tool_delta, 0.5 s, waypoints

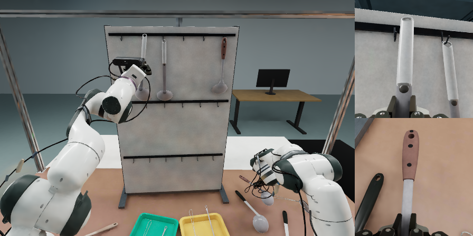R 542 953 1065, -19 87 46, 93 0 38, 13. L -168 127 986, 18 -30 94, 98 1 -19, 19. Camera 1057, 0 38 92, 100 0 0

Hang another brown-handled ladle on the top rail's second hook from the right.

R626533356491524521487 L500500500500500500481
